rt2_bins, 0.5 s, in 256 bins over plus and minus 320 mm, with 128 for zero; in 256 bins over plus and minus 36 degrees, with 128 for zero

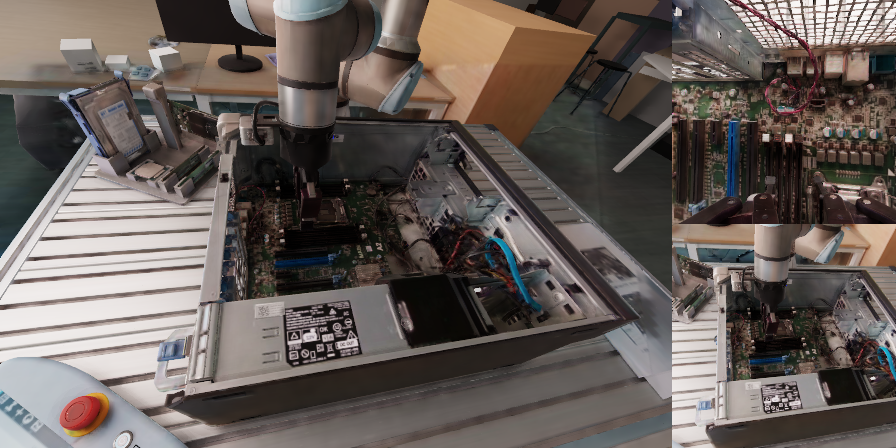R 382 -106 64, 17 -1 -99, -99 -2 -17, 30. Camera 693 -158 410, -63 23 -75, 20 97 13

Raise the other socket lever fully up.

0 129 127 125 127 120 129 168
